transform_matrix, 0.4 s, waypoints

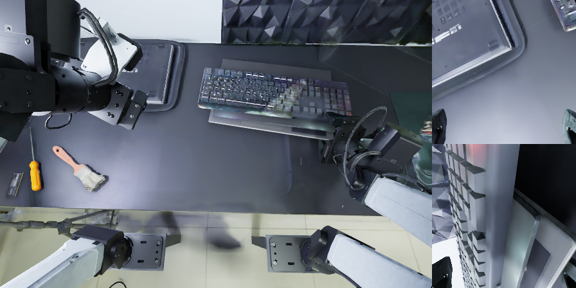R 310 -301 64, 84 7 -53, -53 -3 -84, 83. L 293 191 235, 57 -2 -82, -40 -88 -25, 91. Camera 49 -1 571, 39 1 -92, 1 -100 0
right matrix: 0.075 -0.534 0.842 0.310 -0.997 -0.029 0.071 -0.301 -0.014 -0.845 -0.535 0.064; gripper: 0.083
left matrix: 0.718 -0.400 0.569 0.293 -0.472 -0.881 -0.023 0.191 0.511 -0.253 -0.822 0.235; gripper: 0.091

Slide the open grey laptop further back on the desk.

right matrix: 0.091 -0.519 0.850 0.331 -0.996 -0.035 0.086 -0.312 -0.015 -0.854 -0.520 0.066; gripper: 0.082
left matrix: 0.498 -0.527 0.689 0.313 -0.707 -0.706 -0.028 0.154 0.501 -0.473 -0.724 0.209; gripper: 0.086
